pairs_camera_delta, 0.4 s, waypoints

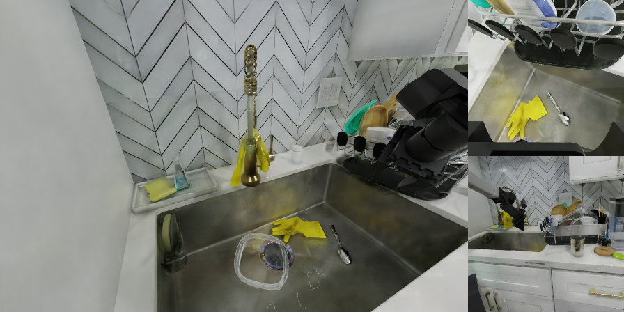R 365 55 411, 27 39 88, 74 51 -45, 47. Camera 600, -5 -90 -44

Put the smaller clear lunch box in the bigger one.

position x=+140 y=-128 z=+24 rotation rx=+14.4 ry=+26.1 rz=+3.5 grip=-1
